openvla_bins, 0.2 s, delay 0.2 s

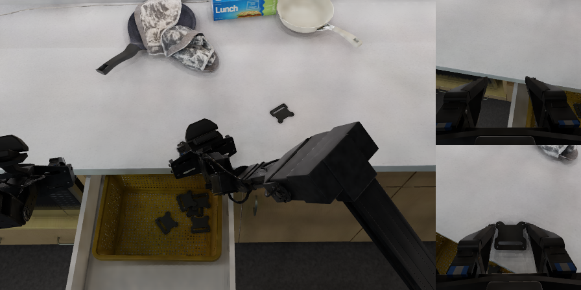R -65 -6 942, -36 -40 84, 90 -39 20, 49. L -363 42 830, -12 -36 92, 98 -16 7, 59. Camera 845, -2 -50 -87

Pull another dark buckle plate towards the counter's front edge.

129 130 131 128 128 128 236 128 128 128 128 128 128 225
